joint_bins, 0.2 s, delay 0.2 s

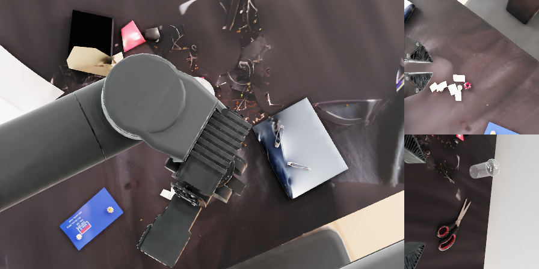R joints 26 -13 -31 -155 -4 72 43, 369 -318 216, 76 25 -59, 30 -95 -2, 108. L joints -62 23 -91 -101 -46 -56 -75, 256 10 51, 0 -1 -100, 73 68 -1, 16. Camera 162 52 850, 20 -6 -98, -30 -95 0

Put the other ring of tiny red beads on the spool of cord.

128 128 128 128 128 128 128 255 129 137 128 122 121 120 136 41
